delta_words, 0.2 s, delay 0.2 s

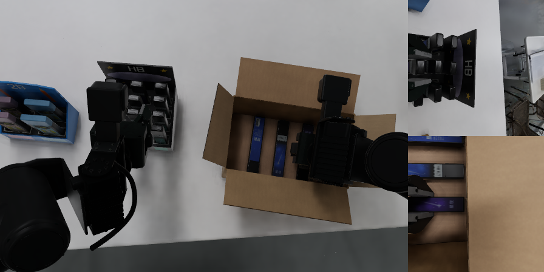R 206 780 156, 3 98 19, 98 0 -17, 22. L -120 666 201, 5 70 71, 100 0 -7, 30. Camera 803, 0 97 24, 100 0 0

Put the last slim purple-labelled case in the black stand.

R up 2 away 1 close 12 L left 2 up 2 tipaway 0 close 1
